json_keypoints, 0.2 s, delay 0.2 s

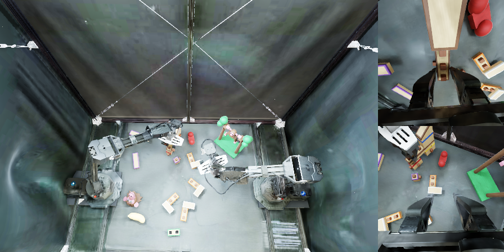R 128 -94 159, 57 27 -78, 42 -91 -1, 45. L 237 103 64, 2 -2 -100, -34 -94 1, 31. Camera -223 8 1241, 45 -1 -89, 1 -100 2
{"right": {"points": [59.7, -125.5, 252.2, 114.5, -64.0, 159.0, 141.7, -123.1, 158.7]}, "left": {"points": [234.0, 105.3, 184.3, 228.1, 79.2, 64.6, 245.3, 126.8, 64.1]}}

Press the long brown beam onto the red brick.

{"right": {"points": [59.6, -125.2, 252.3, 114.3, -63.4, 159.1, 141.9, -123.5, 158.8]}, "left": {"points": [233.0, 105.8, 178.1, 231.5, 96.0, 58.1, 238.2, 114.8, 58.1]}}
